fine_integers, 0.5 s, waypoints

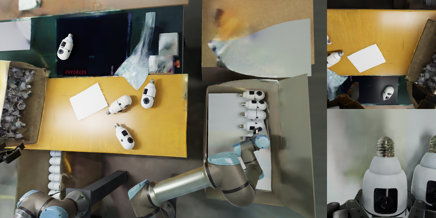R 391 -812 -380, 0 -8 -100, 100 2 0, 69. L 377 307 409, 46 0 -89, -1 100 0, 88. Camera 487 -483 1192, 6 19 -98, 2 -98 -19
39107,-81203,-38035,21542,22002,-880,6890,37740,30707,40892,-106,26633,-40,8755

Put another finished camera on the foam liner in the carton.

39716,-81176,-38183,21533,22001,-884,2869,37741,30708,40893,-106,26633,-39,8760
